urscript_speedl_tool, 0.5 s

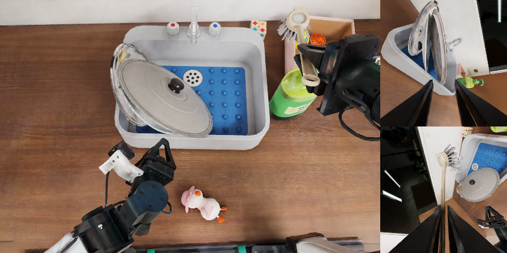R 171 398 270, -43 48 77, -3 84 -54, 14. L -65 676 209, 17 34 92, 55 -81 20, 39. Camera 894, 1 93 36, 100 -1 0

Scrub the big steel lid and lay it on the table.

speedl(in_tool([0.000, -0.001, 0.001, 0.00, 0.00, 0.00]), a=5) # right
rq_move(255) # right
speedl(in_tool([-0.002, 0.001, -0.001, 0.00, 0.00, 0.00]), a=5) # left
rq_move(151) # left
